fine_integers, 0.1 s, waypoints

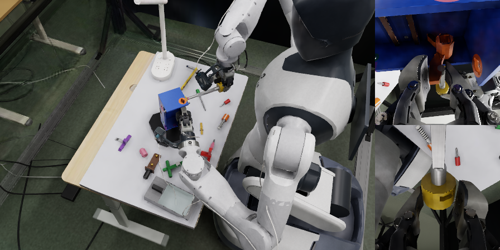R 271 -90 230, 1 0 -100, 70 -72 1, 40. L 384 65 215, 49 -87 8, -6 6 100, 20. Camera 110 743 1244, 19 -51 -84, -94 -35 0
27115,-9012,22981,29046,11811,81,4011,38372,6466,21526,14637,3638,4312,1980

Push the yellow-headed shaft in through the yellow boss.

27717,-8253,23024,29033,11910,61,0,38386,6528,21487,14643,3630,4301,0
